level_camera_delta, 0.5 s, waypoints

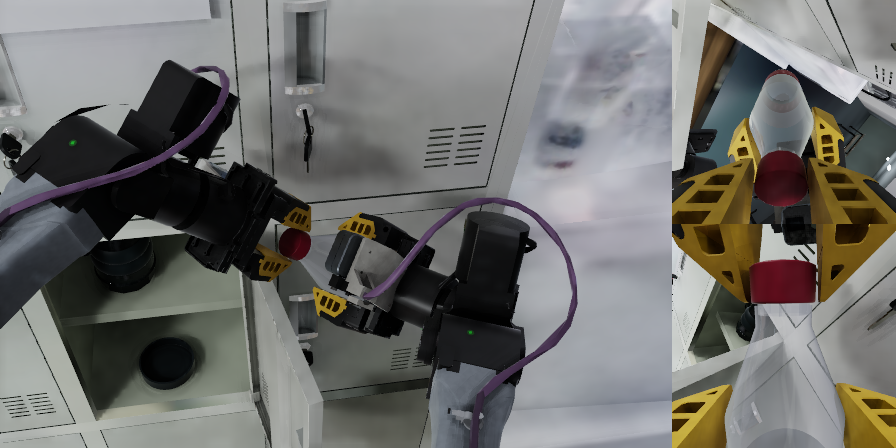R 22 621 504, -79 22 57, 37 -58 72, 61. L -27 574 491, 65 71 26, 46 -65 61, 30. Camera 1112, 3 74 67, 100 -3 0

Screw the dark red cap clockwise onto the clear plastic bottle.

R498498498501498501460 L504504500570576528496
